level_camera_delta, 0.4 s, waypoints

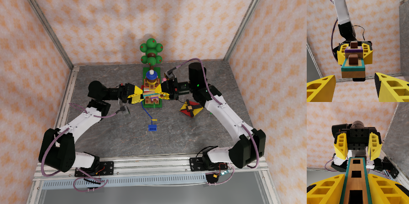R 21 605 418, -99 12 -11, 10 98 19, 31. L -53 616 413, 99 -9 -8, 11 98 19, 53. Camera 956, 0 85 52, 100 0 0

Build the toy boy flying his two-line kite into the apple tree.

R500500500500500500469 L524495497502500500501
